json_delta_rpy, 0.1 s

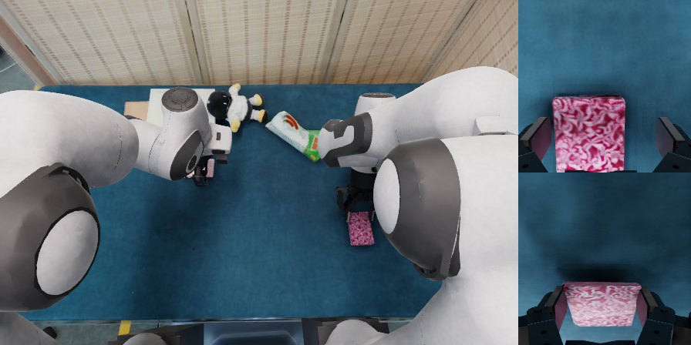R 325 -308 28, -60 0 -80, 0 -100 0, 53. L 484 106 31, -2 1 -100, -100 8 2, 78. Camera 114 -30 875, 38 -2 -92, -6 -100 0

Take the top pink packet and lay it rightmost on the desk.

{"right": {"grip": 0.92}, "left": {"position": {"x": -0.1, "y": 0.4, "z": -0.1}, "grip": 0.92}}
